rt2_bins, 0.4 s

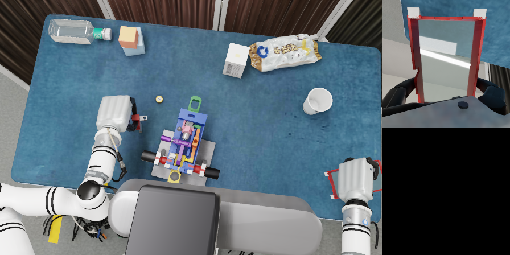R 325 -468 154, 9 -62 -78, 95 29 -11, 78, tips -9 54 131, -9 147 137, -15 88 81, -33 87 76, -52 92 73. L 412 167 141, 6 -33 -94, 97 22 -2, 15, tips -7 78 136, -5 118 142, 6 89 89, 23 90 84, 42 97 82. Camera 197 -20 1105, 21 3 -98, 13 -99 0

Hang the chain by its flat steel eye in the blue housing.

0 134 140 142 88 123 134 174 128 128 128 128 128 128 128 128 128 128 128 128 128 128 128 127 87 150 128 129 92 255 128 128 128 128 128 128 128 128 128 128 128 128 128 128 128
